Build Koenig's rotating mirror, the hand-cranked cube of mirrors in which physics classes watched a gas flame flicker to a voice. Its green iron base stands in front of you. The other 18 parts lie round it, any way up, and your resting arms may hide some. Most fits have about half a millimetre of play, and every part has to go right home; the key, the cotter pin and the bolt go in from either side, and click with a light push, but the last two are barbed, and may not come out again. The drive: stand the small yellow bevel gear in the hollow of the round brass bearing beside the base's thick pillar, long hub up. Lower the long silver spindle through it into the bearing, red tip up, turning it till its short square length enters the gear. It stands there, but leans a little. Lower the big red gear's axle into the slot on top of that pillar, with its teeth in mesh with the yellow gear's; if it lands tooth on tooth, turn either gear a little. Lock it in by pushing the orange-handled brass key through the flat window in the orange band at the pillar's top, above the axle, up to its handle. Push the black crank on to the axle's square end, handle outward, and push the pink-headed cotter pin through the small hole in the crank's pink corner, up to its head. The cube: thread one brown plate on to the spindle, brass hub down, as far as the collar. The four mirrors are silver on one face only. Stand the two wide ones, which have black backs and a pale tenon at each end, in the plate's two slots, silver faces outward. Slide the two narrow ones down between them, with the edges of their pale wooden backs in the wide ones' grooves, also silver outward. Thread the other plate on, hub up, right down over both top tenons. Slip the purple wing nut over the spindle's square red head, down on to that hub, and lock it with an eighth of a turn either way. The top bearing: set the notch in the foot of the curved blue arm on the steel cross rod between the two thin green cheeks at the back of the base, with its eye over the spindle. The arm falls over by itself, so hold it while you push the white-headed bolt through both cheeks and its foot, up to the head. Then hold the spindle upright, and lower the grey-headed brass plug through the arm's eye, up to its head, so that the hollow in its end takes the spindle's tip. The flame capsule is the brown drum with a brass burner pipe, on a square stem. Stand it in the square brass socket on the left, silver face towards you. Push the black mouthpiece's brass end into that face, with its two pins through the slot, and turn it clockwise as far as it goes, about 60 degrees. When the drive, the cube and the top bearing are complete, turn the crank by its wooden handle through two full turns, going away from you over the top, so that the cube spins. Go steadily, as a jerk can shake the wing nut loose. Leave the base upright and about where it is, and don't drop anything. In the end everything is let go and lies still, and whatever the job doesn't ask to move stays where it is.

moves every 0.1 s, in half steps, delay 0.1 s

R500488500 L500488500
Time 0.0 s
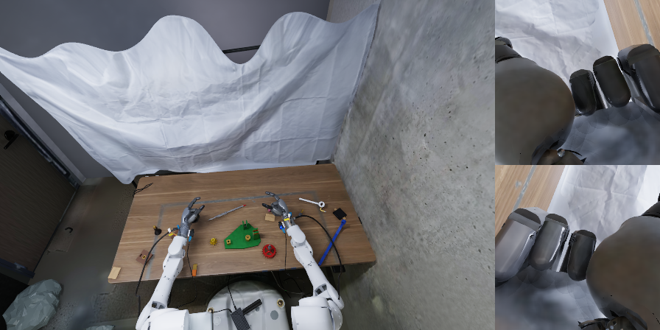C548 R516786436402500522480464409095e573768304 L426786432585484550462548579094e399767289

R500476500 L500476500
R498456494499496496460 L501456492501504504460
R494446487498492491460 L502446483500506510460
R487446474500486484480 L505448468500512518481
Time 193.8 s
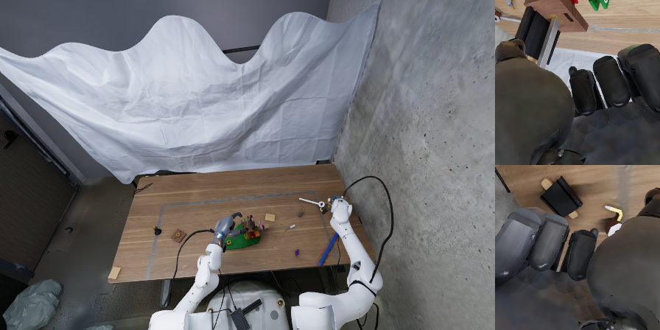C548 R612804431494598481428482433072e601735315 L485773394564570532457498590068e409773274

R560528526498516481500
R534518519498510488500
R531514519500510490500
R536514519498510488500
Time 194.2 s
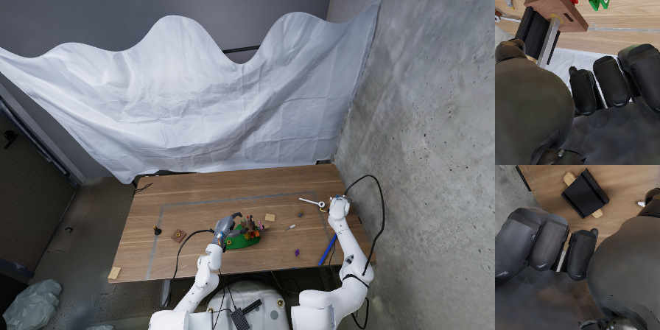C548 R622808435503598479420490440072e596737322 L485773394564570532457498590068e409773274

R535516518498510488500
R527512517500508490500
R521510514499506493500
R515508509
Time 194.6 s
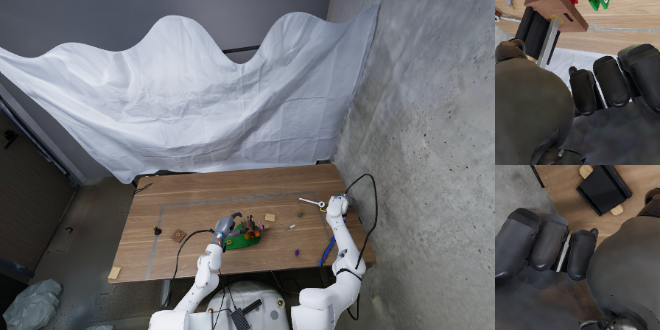C548 R629811437509597478416495445072e591737328 L485773394564570532457498590068e409773274

R512506508500502497500
R512506508501504494500
R511506507
R508506506500502497500
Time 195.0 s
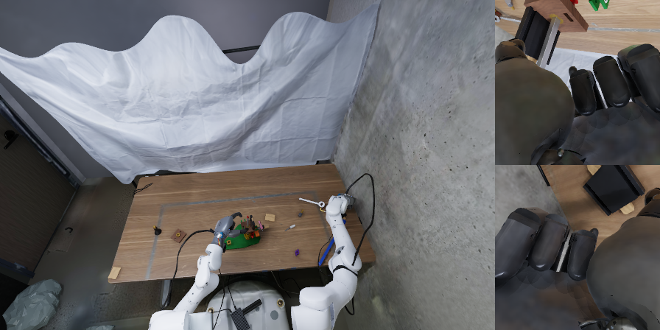C548 R632812439511597478415498447072e588737331 L485773394564570532457498590068e409773274

R511504507499504496500
R508504506
R501502507
hold
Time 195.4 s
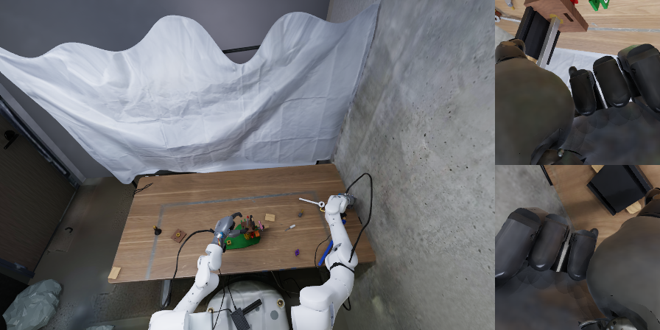C548 R634813439513596477414499449072e585736334 L485773394564570532457498590068e409773274

hold
hold
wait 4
R499506498
R497514497
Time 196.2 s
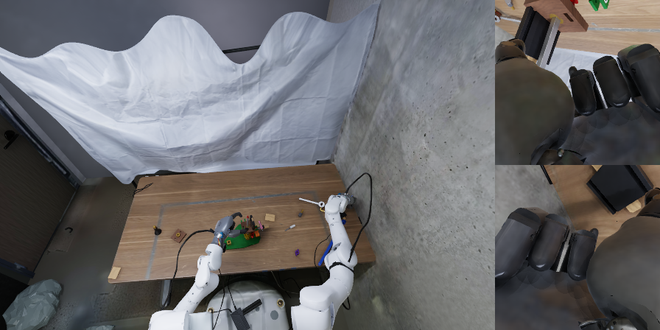C548 R634813440513596477414499449072e585736334 L485773394564570532457498590068e409773274

R498528494502500499500
R497536490
R497532490
R500526490500500500494
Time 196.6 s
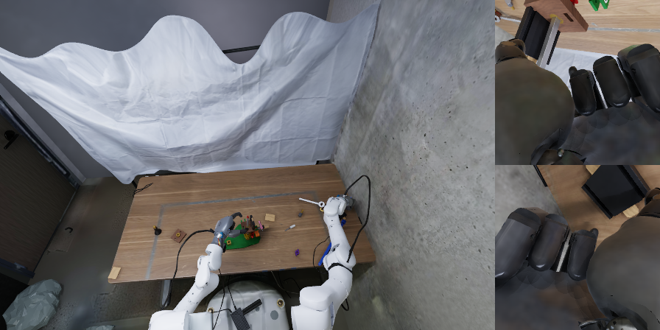C548 R634817440514597478414501449072e584738334 L485773394564570532457498590068e409773274

R501522494500500500494
R501522492
R498516494
R499514496
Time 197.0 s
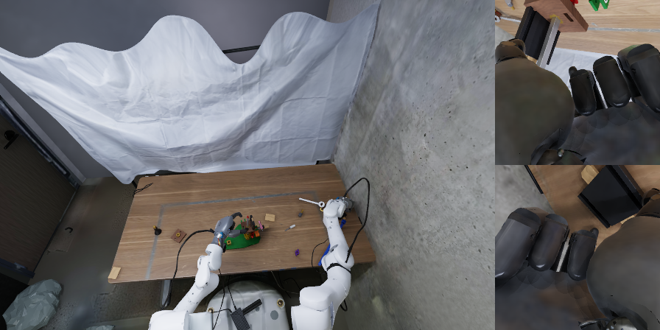C548 R634821439514597478414501449068e582739334 L485773394564570532457498590068e409773274

R501518494
R502516493
R501510494
R500508497
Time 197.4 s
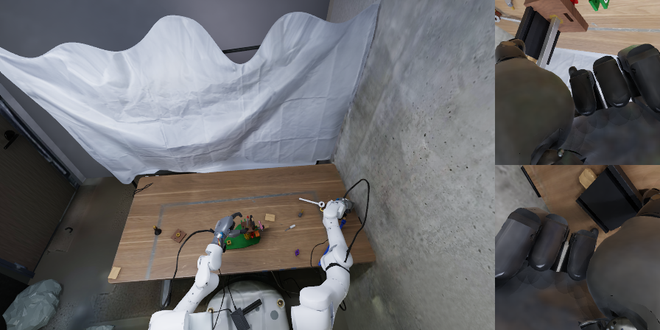C548 R634823438514597478414501449068e582740335 L485773394564570532457498590068e409773274

R500506497498500501460
R500504497498500501460
R500502497500500500460
R499502498500500500460
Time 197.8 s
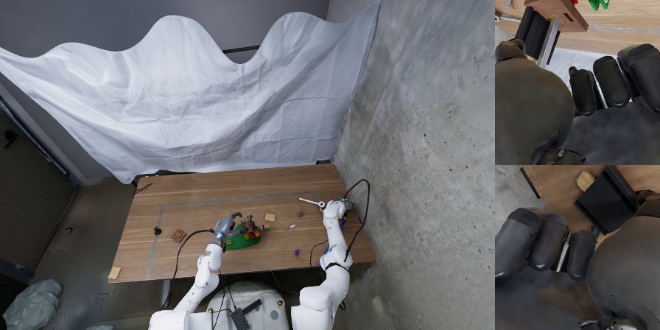C548 R634824438514596478414501449058e581740335 L485773394564570532457498590068e409773274

R499502498500500500460
hold
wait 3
R502492499 L500506497
R502486499 L498510494
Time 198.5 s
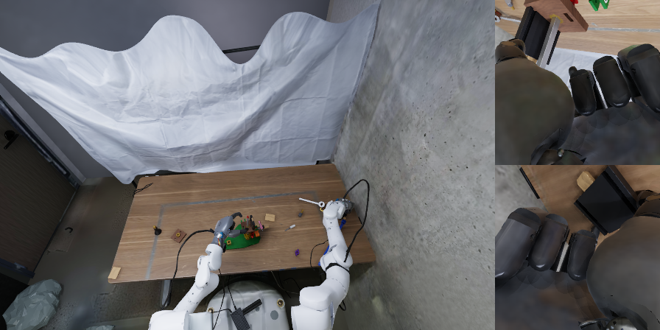C548 R634824438514596478414501448058e582740334 L485773394564570532457498590068e409773273

R496462501 L496520488499500496500
R487444503500498503490 L490528485501500494500
R470438514504494505490 L486532483501500494500
R458442518505492506490 L485532481501500494500
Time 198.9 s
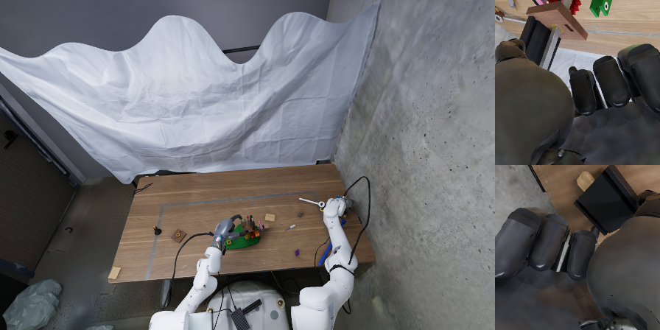C548 R632816438513597478415500448058e586739332 L484776392567567532457499590068e408772268

R454456517502492506490 L486526486501498494500
R451462516502492509490 L485528484501498492500
R443462518502492509490 L483528483502500490500
R437460520505490509490 L479534481502500490500
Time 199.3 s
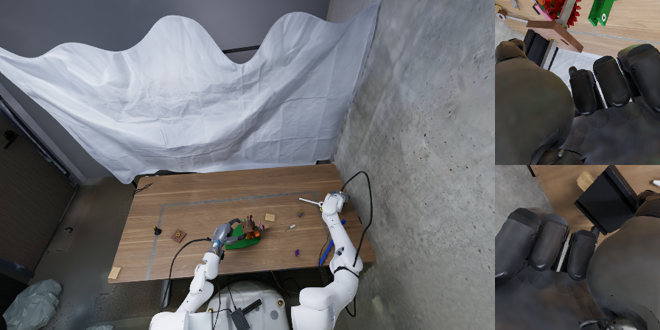C548 R622808441509598480418496443058e589737330 L482781389570563534457500590068e407771261

R460474514504492505490 L484524487
R460478512502494506490 L480526485501498492500
R446480510502492509490 L478526479505500483500
R430470518503490510490 L469540474503500482500
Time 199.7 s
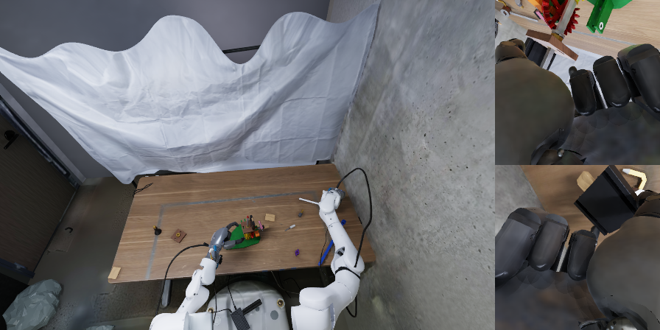C548 R612802444506598483421494439058e590736329 L480784385575556535457501590068e405769254

R458480511502494506490 L475532485501498492500
R456480510501494507490 L475524485503498487500
R442476511502490509490 L475516482506500479500
R427470515504488512490 L464532478505498478500
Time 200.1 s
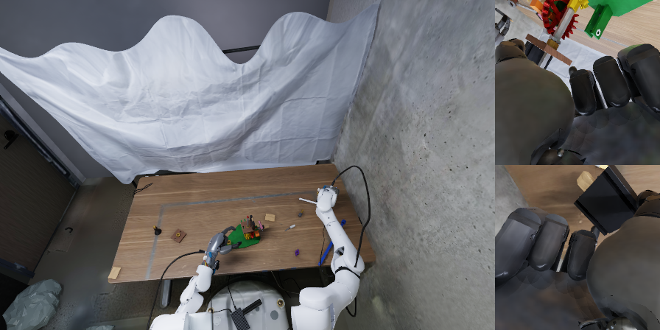C548 R602799446501599484425490435058e590736329 L475788382581546536458503590068e404767248

R453480512503492507490 L474524487503498487500
R454486507502494506490 L477516490503500487500
R441484507502492509490 L475502492506500479500
R422478509502488512490e499492506 L467510491505498478500
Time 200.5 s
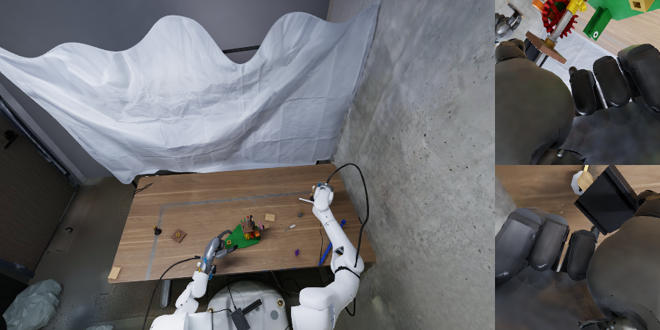C548 R592795449497599486429488430058e590736330 L471791379586533538458506591068e403765246

R453486505501492507490e503492503 L478510492503498487500
R457480507504492505490 L481502495504500486500
R445478506503492507490 L477490498506500479500
R427478505503488510490 L470492501507498477500
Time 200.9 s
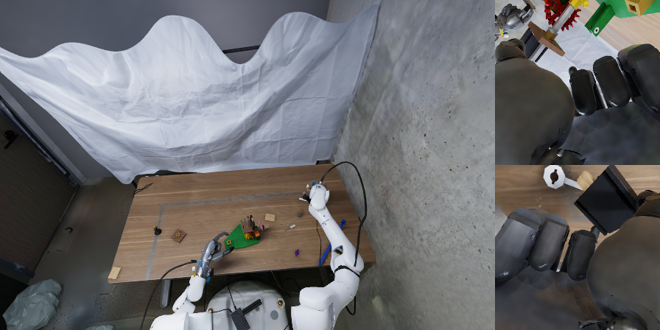C548 R581792450492599487434485426058e590736330 L466791377590521539459508591068e403766246

R450488502502492509490 L481494502504498486500
R452486501502494509490 L483492504504500486500
R440486500502492509490 L477480503506500479500
R422482499502488512490 L473478504507500477500
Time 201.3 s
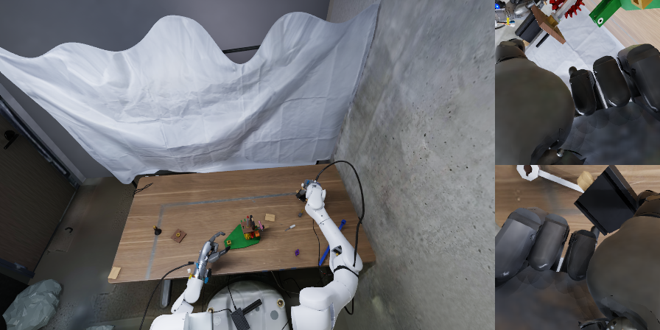C548 R570789450487598488440483422058e589736331 L462789377591508540460510591068e404767247

R450490499501492507490 L485488504504500486500
R452490498501492507490 L487484506506500488500
R439486495502490509490 L482474507508500481500
R421482492502488512490 L476468509508500475500
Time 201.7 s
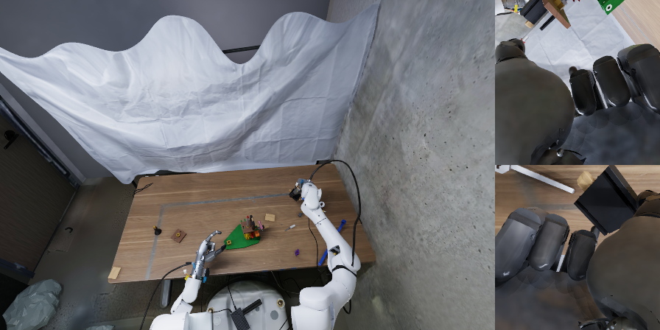C548 R559786450482598488445480419058e587737331 L458786377592495540461512591068e405768250

R451490494501492507490 L488482504504500486500
R451492494502492509490 L485476507502500490500
R441488491503490510490 L476462509504500489500
R423486488502488512490e494502502 L468452511506500488500
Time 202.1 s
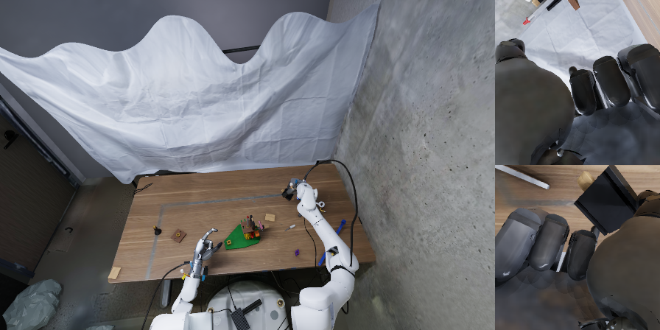C548 R548784449477597488452478415058e586738331 L454781379590484540462514591068e405769252

R451490494501492507490e498498504 L478466508505500493500
R454488494502492506490 L478464508
R441482491503490507490 L469454510
R423482485503488510490 L459446510
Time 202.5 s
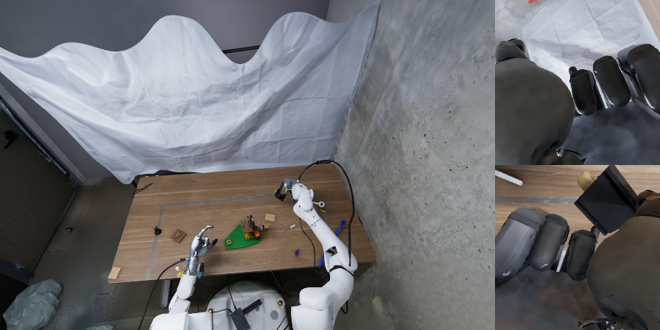C548 R537782447472595488458477412058e585739332 L448773380589479540463514592068e403768252

R451492488502492509490 L475466505
R453492487502492509490 L487480503
R443488484502490509490 L488484502
R424484479502486512490 L484480503e477488500
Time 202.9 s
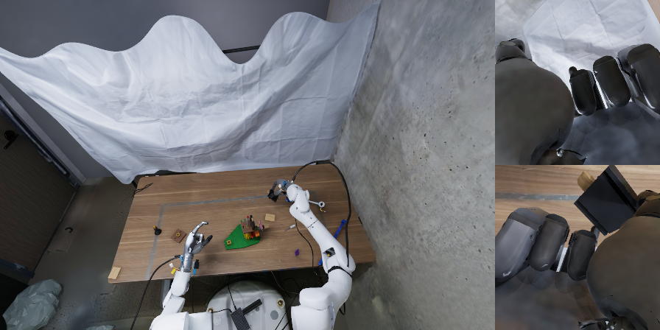C548 R526780444467594487465476409058e584741332 L444767382589479539463513592068e398765251

R453490487502492509490 L490488500e483490501
R456490484502492509490 L498496501
R444488479502490509490
R426484472502488512490
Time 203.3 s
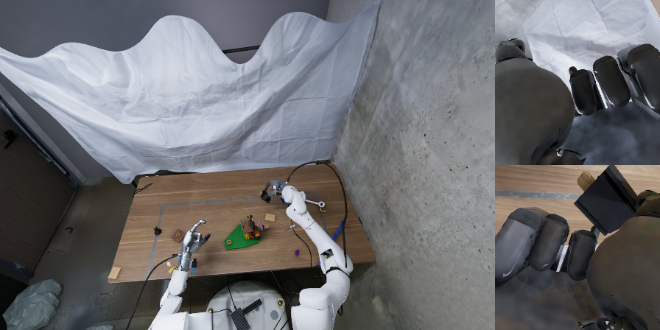C548 R516777441462592486473475407058e582743331 L442765382589479540462513592068e396764251

R452490482501492507490
R455490480501492507490
R446488474503490510490
R429484467503486513490
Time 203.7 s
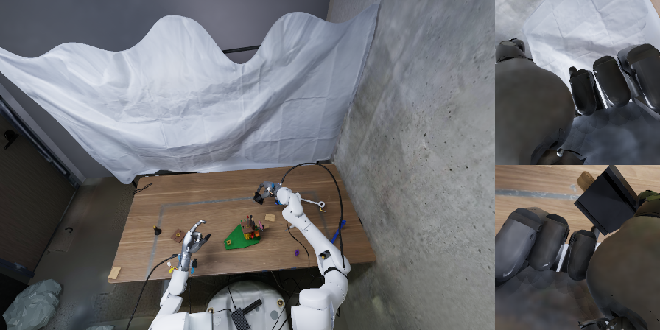C548 R505775437458589485480474405058e580745331 L442765382590479539463513592068e396764251

R457492478501492507490e500502500
R458488477501492507490e500500500
R452484472502490509490
R435480465503486513490
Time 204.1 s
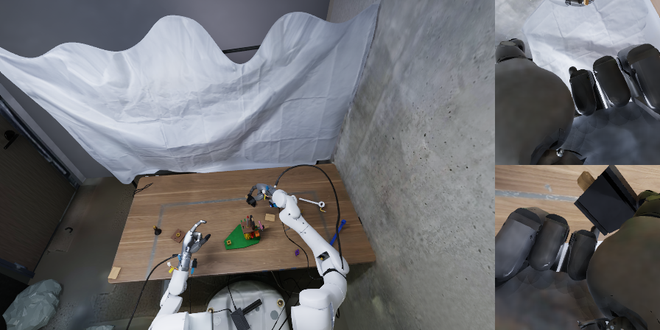C548 R495773432454587482488474404058e579747330 L442765382590479539463513592068e396764251

R457490476502490509490
R460488473501492507490
R452482467502490509490
R438480455503486513490
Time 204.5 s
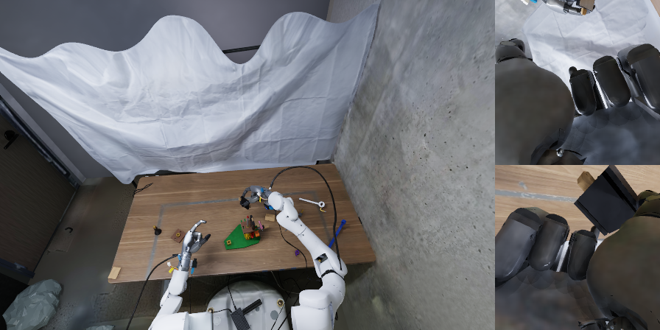C548 R486770426450584480497475403058e578749329 L442765382590479539463513592068e396764251

R462488472502490509490
R463488471501492507490
R454482463500490510490
R441478450501486514490
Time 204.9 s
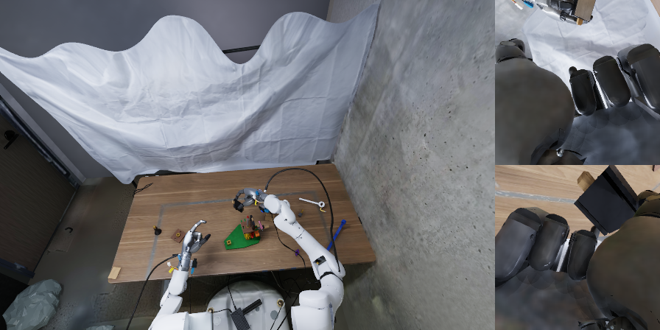C548 R477767420446581477505476403058e576751328 L442765382590479539463513592068e396764251

R465486469502490509490
R469486468501492507490e502502496
R460480458502490509490
R449476446503486510490
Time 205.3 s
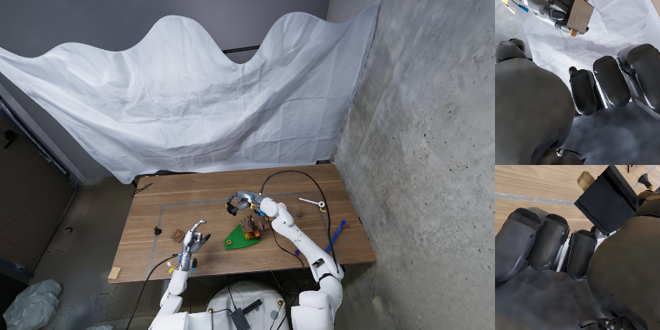C548 R469764412442577474513478403058e575753327 L442765382590479539463513592068e396764251

R467486465501490507490
R470484463502490509490
R465478454502488512490
R455474441502486512490
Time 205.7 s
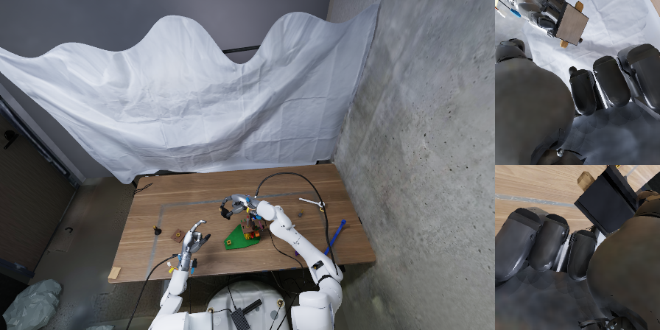C548 R462760404440574471522480404058e574755325 L442765382590479539463513592068e396764251

R471484464501492507490
R476484468501492507490
R478484466501492507490
R478482464502492509490
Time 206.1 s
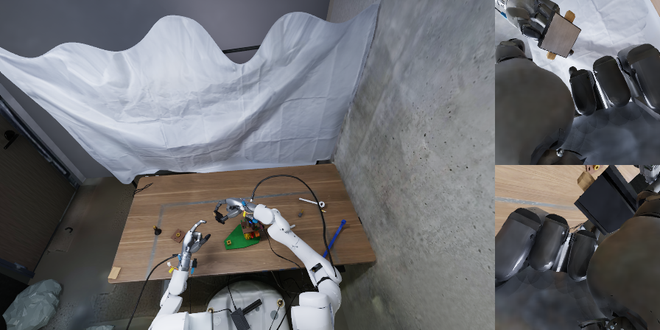C548 R456757397438571467529482406058e573757324 L442765382590479539463513592069e396764251

R482486471502492506490
R485490476501494504490
R488492482
R489494483500496503490
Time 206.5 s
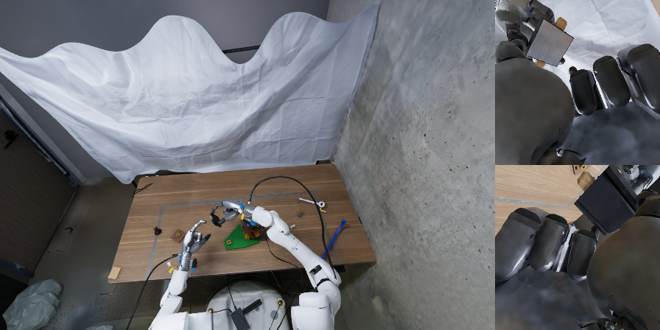C548 R453754392436569466534485407058e572758322 L442765382590479539463513592069e396764251

R490494485
R490494485500496503490
R490494485501496504490
R491494486
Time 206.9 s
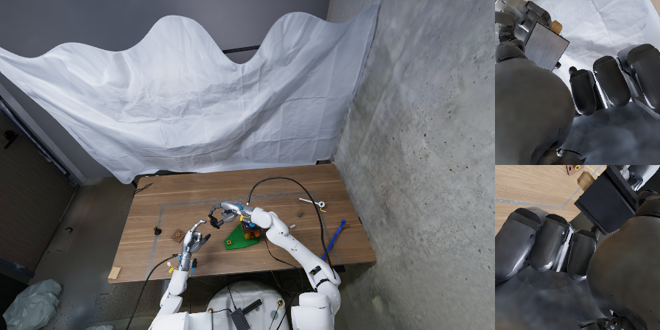C548 R451753389436568464536485408058e572759322 L442765382590479539463513592069e396764251

R495498491
R498498494
hold
hold
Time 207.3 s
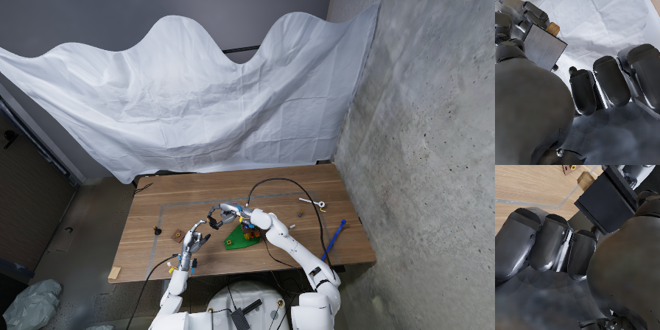C548 R450753388436567464537486408058e572759321 L442765382590479539463513592069e396764251

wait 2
L507498502
L512496506
L526492513
L531492516
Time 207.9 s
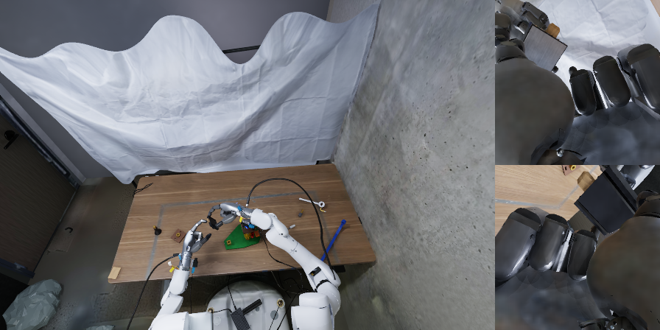C548 R450753387436567464537486408058e572759321 L443765383589479540462513592069e396764252

L524492511
L519492508
L518494509
L518494506500502497500
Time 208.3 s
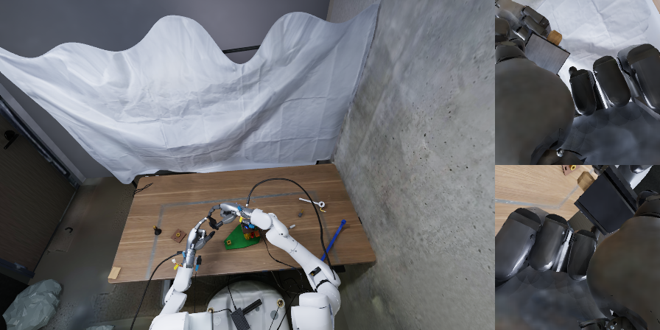C548 R450753387436567464537486408058e572759321 L448763385589479540462513592069e398765253

L515496506
L515496506
L515498506
L511496504
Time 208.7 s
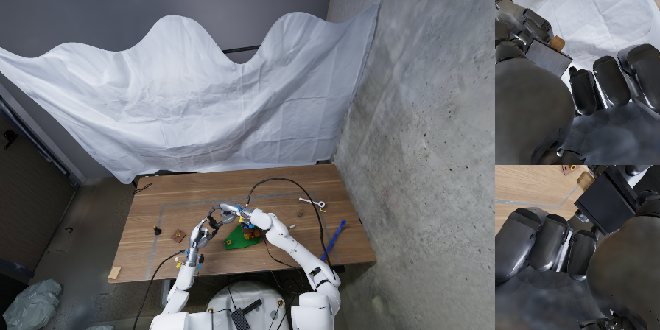C548 R450753387436567464537486408058e572759321 L451763386590478539463514592069e399766254

L508498504
L508498504
L507498502501500502460
L504498499500500500460
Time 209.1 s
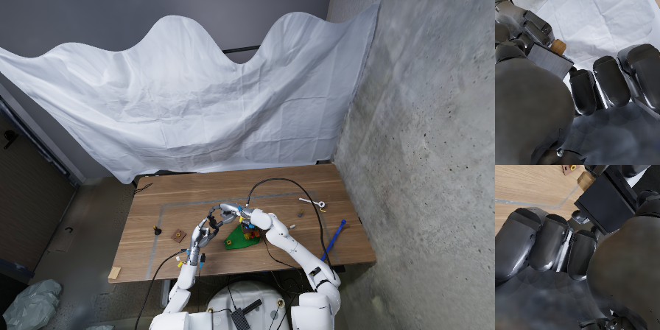C548 R450753388436567464537486408058e572759321 L452762387590478539463514592063e400767255

L502500499500500500460
L502500499500500500460
L502500499500500500460
hold
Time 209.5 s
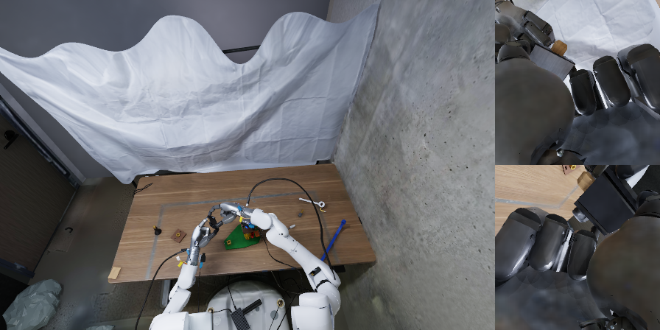C548 R450752388435567464537486408058e572759321 L452762387590478539463514592058e400767255

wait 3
R499500498500498500517
R499500498500498500517
R499500498500498500516
hold
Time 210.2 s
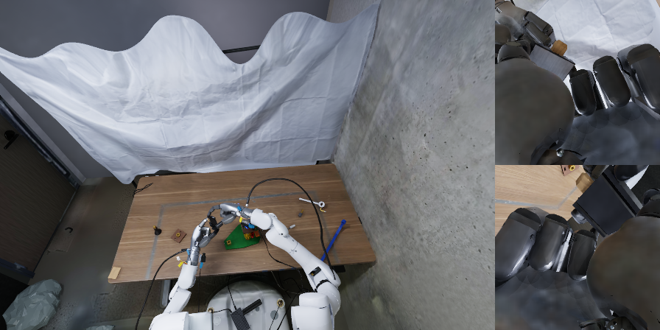C548 R450753387436567463537486408069e572759321 L453762387590478539463513592058e400767255

R501498504
R501498504
R501498504
R503498503
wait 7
R503496503
R507492505
R520480512
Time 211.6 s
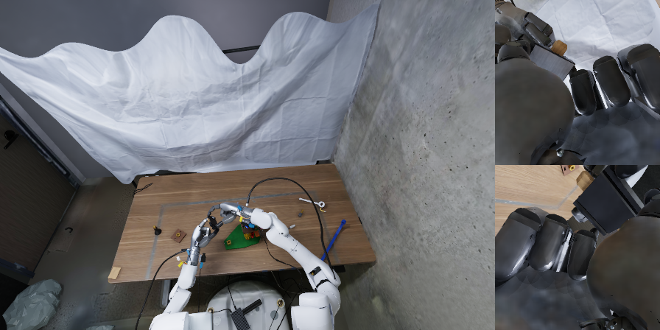C548 R451752388436567463538486408070e572759322 L453762387590478539463514592058e400767255

R532470518
R550464514507504499500 L508504504501500504490
R563464505513506500500 L517508505499502508490
R549478497510504500500 L515506506499502508490
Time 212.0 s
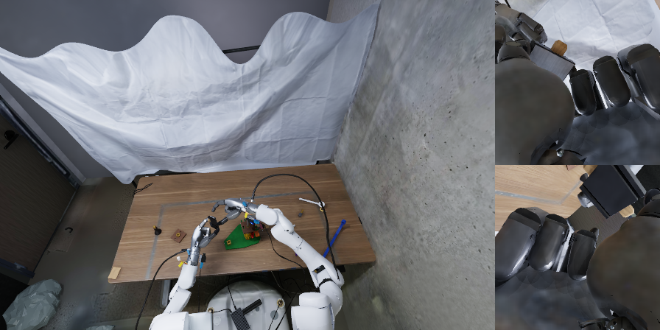C548 R458746390435568466537488408070e576757321 L453763387590480539463513592058e400767255

R550492488512504498500 L526506507500502513490
R560494479517504499500 L539510510500504518490
R569494477520506499500 L546510512501506520490
R571504476519508498500 L545510515500506523490
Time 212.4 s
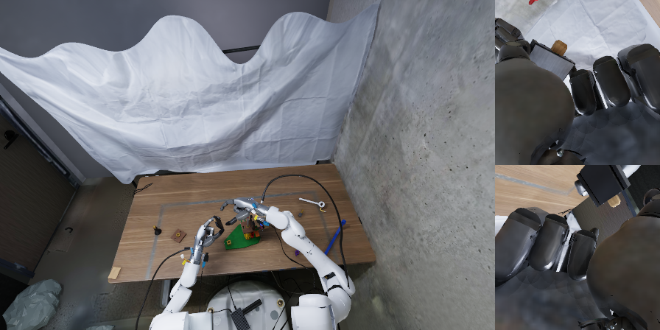C548 R469743388435572475534499406070e585756313 L459766388592490537464510593058e399767257

R571512473519508498500 L548514515499506524490
R570516472519508498500e557482412 L550512514499506524490
R568530473519506498500e551480410 L553512514500506523490
R565542473517506496500 L554512513502506524490
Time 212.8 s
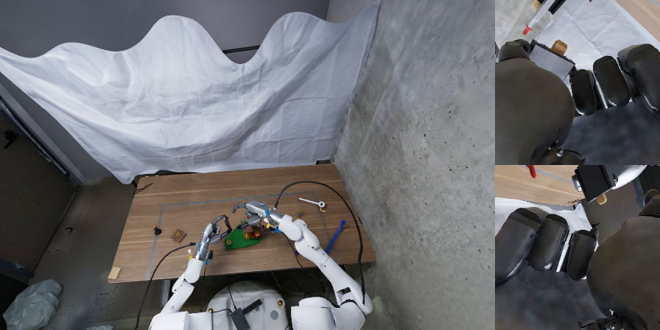C548 R483743384435575490529513405070e595754298 L468770391594506534466506594058e398767260

R562550475514506499500 L553514514499506524490
R555558479512506498500 L547512513499506521490
R550568482510506500500 L543514512501506517490
R546568483510506500500 L542516510501504517490
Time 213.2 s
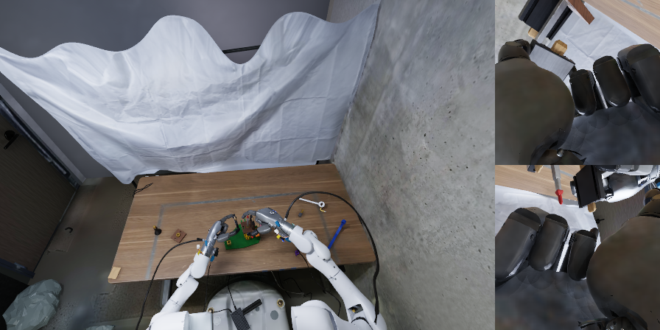C548 R494751379435576501527524407070e600752283 L478774394593521530469502595058e398768265

R530546489 L526510507500502510490
R521540491502502499500 L519504505501502504490
R518538493504502499500 L512508506
R521544494503504500500 L512512506500502503490
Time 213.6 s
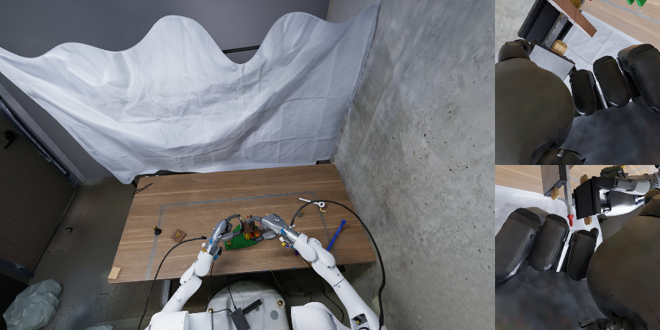C548 R499760377436577506525529408070e600752274 L482777395592527528471500596058e399769268

R515536493501502502500 L509510505
R513530494503502500500 L509506505
R509522495 L508504504503500503490
R506518495 L505502503
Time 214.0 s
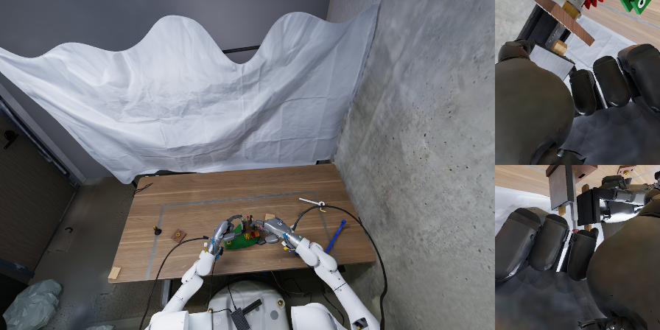C548 R502766376436577509524531408070e599752271 L484779395592528528471500596058e400769269

R506516498 L503502503
R504516499 L503504503
R503518497501502502500 L504502502
R505518496 L504500502
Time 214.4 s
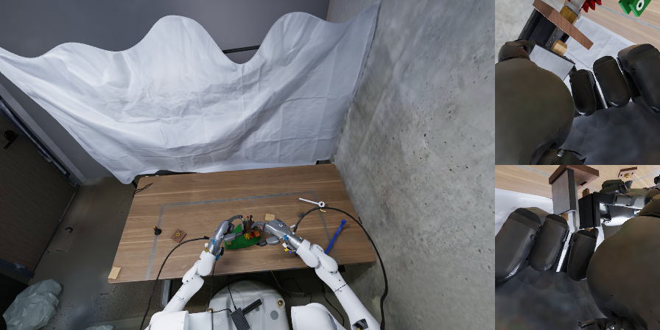C548 R503769376436576510524532408070e599752270 L485780395592529528471499596058e400769269

R503514495e506494498
R502506499e507492502
R499504498 L501496502
L501496502
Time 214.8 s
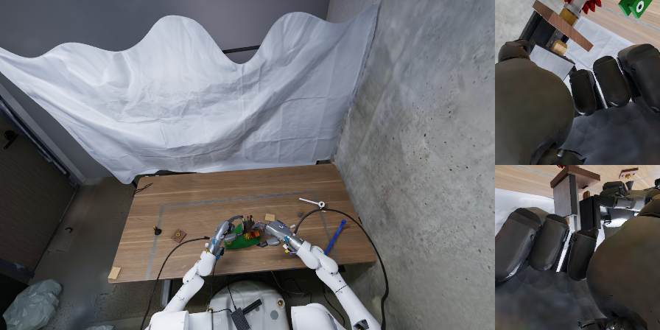C548 R504770376436576511523532408070e600752270 L485781395592529528471499596058e401769270

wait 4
L500504503
L500506503501504502490
L500512503
L498514501503504503490
